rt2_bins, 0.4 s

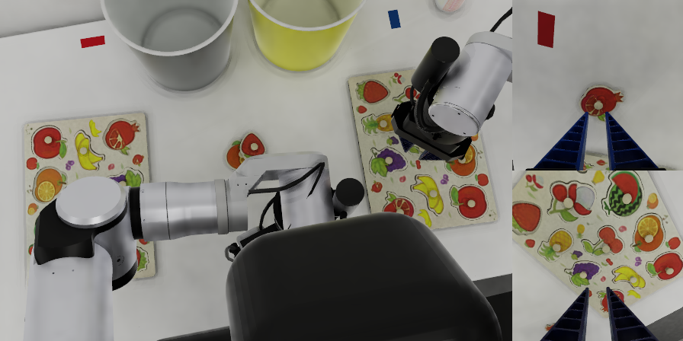R 303 -279 80, 0 0 -100, -66 -76 0, 25. L 224 -75 38, 0 -1 -100, 97 25 -1, 25. Camera 104 31 1112, 21 -4 -98, -20 -98 0

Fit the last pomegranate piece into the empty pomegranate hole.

0 128 128 128 128 128 128 192 130 128 120 129 128 127 194
